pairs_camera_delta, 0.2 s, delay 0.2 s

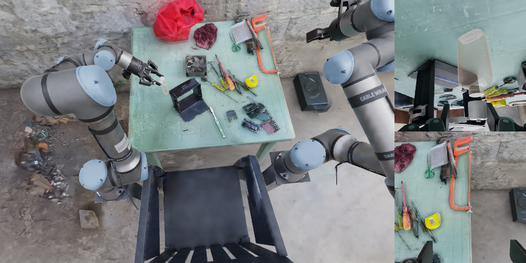R 459 -348 858, -6 -12 99, 100 -9 5, 88. L -191 -263 1165, 80 38 46, 23 -91 36, 46. Camera 1094, -2 -38 -92

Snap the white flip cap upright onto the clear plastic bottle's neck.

L: position x=+0 y=+9 z=+16 rotation rx=-0.3 ry=+0.0 rz=+0.0 grip=-40
